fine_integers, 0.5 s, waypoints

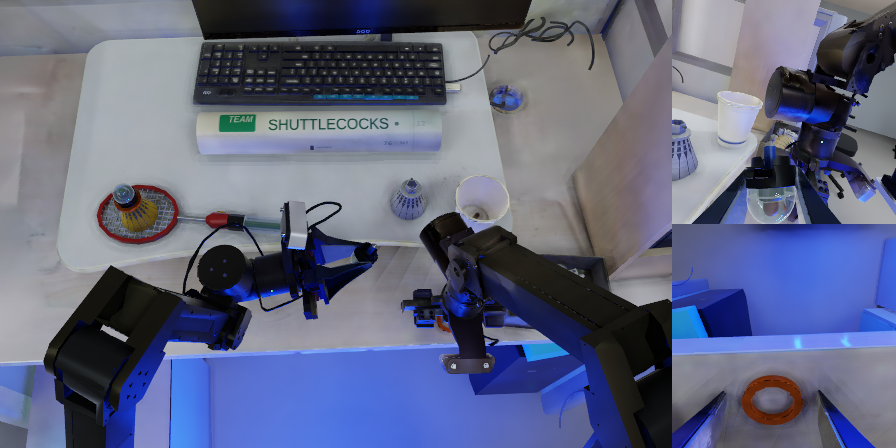R 275 -180 11, -1 0 -100, 4 100 0, 59. L 329 -41 143, 12 -98 14, -94 -7 33, 32. Camera 14 5 909, 43 -2 -90, -5 -100 -1
27537,-17972,1081,-704,-31285,32,5941,32929,-4077,14286,13015,-8059,10925,3186

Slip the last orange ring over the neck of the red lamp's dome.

27730,-17911,1100,-697,-31316,22,0,32926,-4077,14293,13010,-8060,10936,0
